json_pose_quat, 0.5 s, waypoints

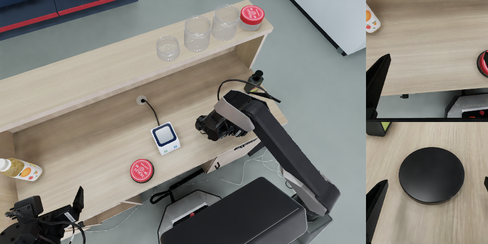R 357 -386 50, 12 -92 -38, -99 -12 -2, 105. L 345 314 260, 81 -11 -58, -13 -99 1, 106. Camera 152 27 846, 36 -20 -91, -48 -88 0
{"right": {"position": [0.357, -0.386, 0.050], "rotation": [0.364, 0.619, -0.553, 0.423], "gripper": 0.105}, "left": {"position": [0.345, 0.314, 0.260], "rotation": [0.032, 0.888, -0.054, 0.456], "gripper": 0.106}}

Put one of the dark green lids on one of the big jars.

{"right": {"position": [0.366, -0.423, 0.013], "rotation": [0.365, 0.620, -0.550, 0.424], "gripper": 0.106}}
